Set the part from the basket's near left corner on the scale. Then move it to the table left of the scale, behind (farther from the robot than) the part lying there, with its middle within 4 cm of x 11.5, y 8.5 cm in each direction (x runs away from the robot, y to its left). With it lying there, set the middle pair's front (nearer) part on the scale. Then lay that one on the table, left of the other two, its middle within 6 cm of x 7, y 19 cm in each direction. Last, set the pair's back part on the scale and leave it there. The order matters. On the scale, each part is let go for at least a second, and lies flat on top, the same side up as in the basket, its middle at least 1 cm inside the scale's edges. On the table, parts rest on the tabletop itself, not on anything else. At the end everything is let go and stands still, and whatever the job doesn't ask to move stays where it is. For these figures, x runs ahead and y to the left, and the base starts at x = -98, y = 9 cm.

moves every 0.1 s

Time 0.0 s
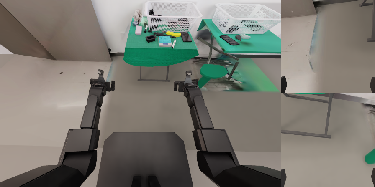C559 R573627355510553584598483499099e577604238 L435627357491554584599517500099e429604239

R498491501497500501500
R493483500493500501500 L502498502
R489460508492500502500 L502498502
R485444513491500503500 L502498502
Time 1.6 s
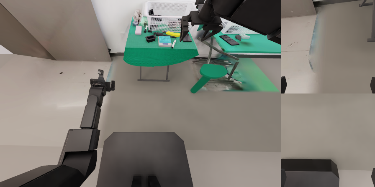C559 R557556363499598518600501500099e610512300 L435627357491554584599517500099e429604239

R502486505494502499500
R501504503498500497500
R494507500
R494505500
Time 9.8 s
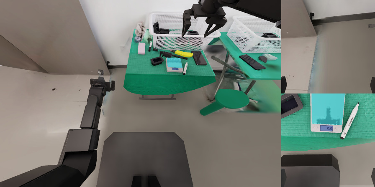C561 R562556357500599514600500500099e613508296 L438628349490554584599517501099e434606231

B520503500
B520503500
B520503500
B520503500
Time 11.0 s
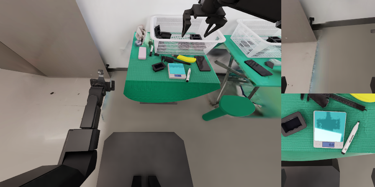C559 R561555360500599514600500499099e612507297 L438627352490554584599517501099e433605234

B520503500
B520503500
B520503500
B520503500
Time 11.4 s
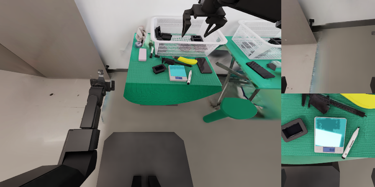C560 R560558356500599514600500498099e611509294 L437630349491554584599517500099e431607232

B520504500
B520504500
B520504500
B520503500
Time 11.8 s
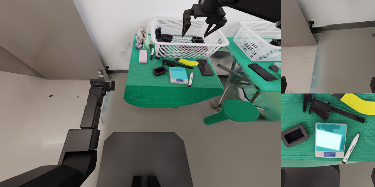C561 R561555359500599514600500500099e612507297 L437627350490554584599517502099e434604232

B520503500
B520503500
B520503500
B520503500
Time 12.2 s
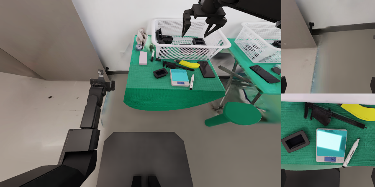C560 R562559353500599514600500499099e613511291 L438631345490554584599517501099e434609227

B520503500
B520503500
B520504500
B520504500
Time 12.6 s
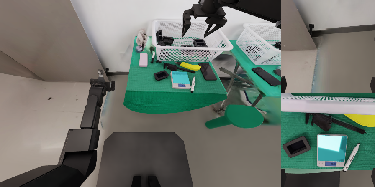C561 R562559360500599514600500499099e613511298 L438632352490554584599517501099e434609234

B520504500
B520503500
B520503500
B520503500
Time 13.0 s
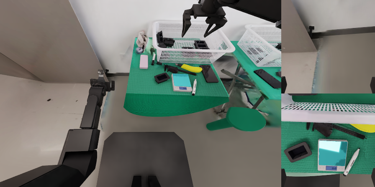C560 R558555359500599514600500499099e609507297 L435628351490554584599517501099e430605233

B520503500
B520503500
B520503500
B520503500
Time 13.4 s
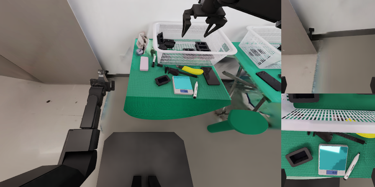C560 R561557357500599514600500499099e612509295 L438629349490554584599517501099e433607232

B520503500
B520504500
B520504500
B520504500
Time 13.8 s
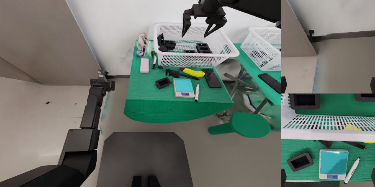C560 R564559357500599514600500499099e615511295 L440632349490554584599517501099e436609231

B520503500
B520503500
B520503500
B520503500
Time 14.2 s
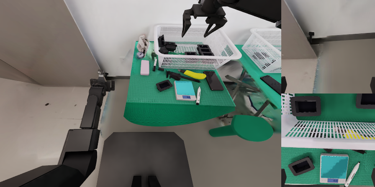C560 R559553361500599514600500499099e610505299 L436625354490554584599517501099e431602236

B520503500
B520503500
B520503500
B520504500
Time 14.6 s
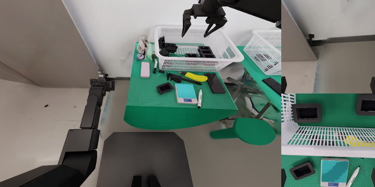C561 R561556358500599514600500500099e613508296 L438629350490554584599517501099e434606232

B520504500
B520504500
B515503500
B510502500
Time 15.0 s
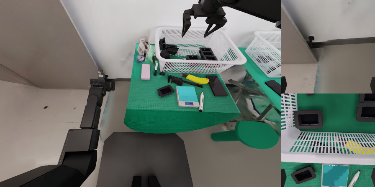C560 R562551358500599514600500500099e614503297 L439623350490554584599517502099e435601232

B505502500
hold
hold
hold
R499503501501497501471
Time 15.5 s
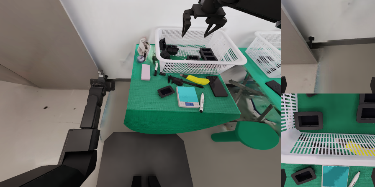C560 R562551358500599515600500501092e614503297 L439623349490554584599517502099e435601232

R498505502501493502471
R498511502501489503485
R497513504502487504500e507498494
R501514504503486505500e509495493
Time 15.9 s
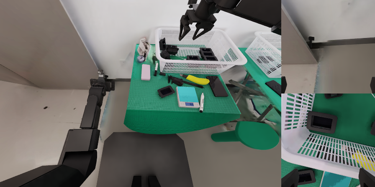C560 R557557359491598516597505523069e615506296 L439623349490554584599517502099e435601232

R510513505504486502500
R508508506503487504500
R504510507503487504500
R502516505502487505500e504504497
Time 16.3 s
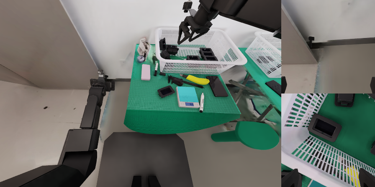C560 R555561362481596519588508547069e617507295 L439623349490554584599517502099e435601232

R504516505502487505500e504503497
R509515506502487502500
R508514508503487503500
R506518506502487504500
